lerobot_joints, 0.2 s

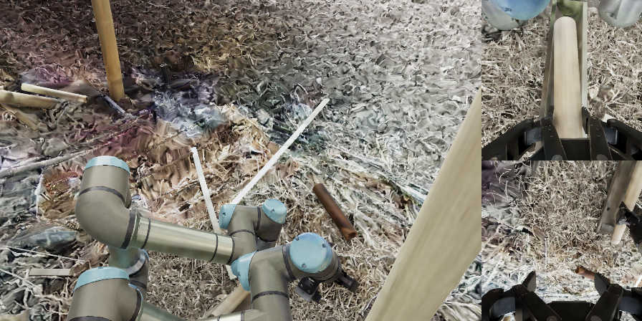R joints 44 -128 110 -96 -70 -41, 373 -259 413, 50 -1 -86, 0 100 -1, 88. L joints 47 -88 115 -103 -103 -39, 342 -12 120, -32 1 -95, 3 100 0, 42. Camera -211 -458 1352, 54 48 -69, 66 -75 0
{"right_j1.pos": 44.1, "right_j2.pos": -127.9, "right_j3.pos": 110.2, "right_j4.pos": -95.6, "right_j5.pos": -69.7, "right_j6.pos": -41.2, "right_grip.pos": 100, "left_j1.pos": 46.9, "left_j2.pos": -88.3, "left_j3.pos": 114.8, "left_j4.pos": -102.7, "left_j5.pos": -102.5, "left_j6.pos": -39.1, "left_grip.pos": 48}

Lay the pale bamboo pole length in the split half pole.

{"right_j1.pos": 44.1, "right_j2.pos": -127.9, "right_j3.pos": 110.2, "right_j4.pos": -95.6, "right_j5.pos": -69.7, "right_j6.pos": -41.2, "right_grip.pos": 100, "left_j1.pos": 43.9, "left_j2.pos": -90.4, "left_j3.pos": 118.0, "left_j4.pos": -102.9, "left_j5.pos": -102.6, "left_j6.pos": -37.5, "left_grip.pos": 1}
